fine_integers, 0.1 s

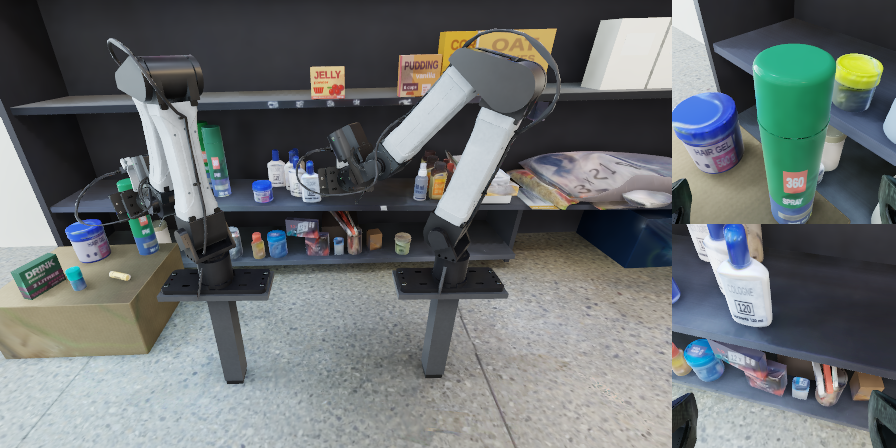R 280 -18 121, 87 22 -44, 26 -97 2, 85. L 252 493 89, 66 69 -29, 73 -69 2, 93. Camera -556 -1 439, 89 -1 -46, -1 -100 0
27953,-1811,12073,-25438,-3446,-15872,8510,25241,49315,8854,-20222,-8948,-15173,9295

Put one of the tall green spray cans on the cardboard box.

27957,-1808,12076,-25439,-3445,-15875,8492,25136,48934,8511,-20499,-8958,-15005,9320
